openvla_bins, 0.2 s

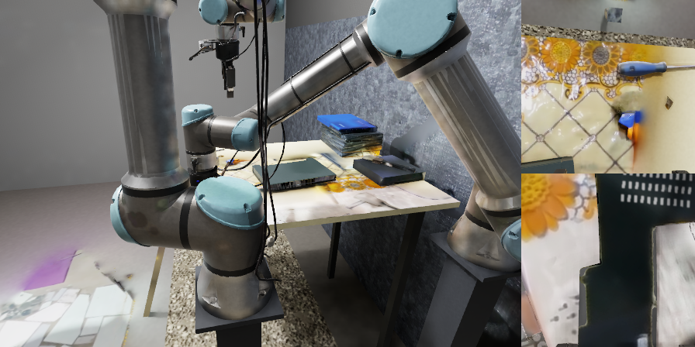R -150 136 815, 0 91 41, 99 7 -16, 74. L -111 -283 1007, -4 81 58, -23 -57 79, 72. Camera 462, 0 -91 -41

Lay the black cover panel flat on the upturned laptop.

128 128 128 128 128 128 184 128 128 128 128 128 128 212
